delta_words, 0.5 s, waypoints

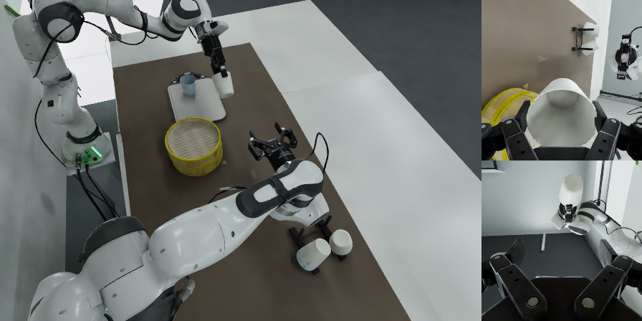R 75 704 600, -39 -1 92, -92 -1 -39, 88. L -65 735 868, 34 52 -78, 20 -85 -48, 76. Camera 1003, 0 83 56, 100 0 0

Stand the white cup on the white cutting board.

R left 7 down 2 near 2 tipnear 1 ccw 1 tipright 1 open 1 L left 77 down 28 away 43 tipaway 23 ccw 1 tipleft 10 close 40
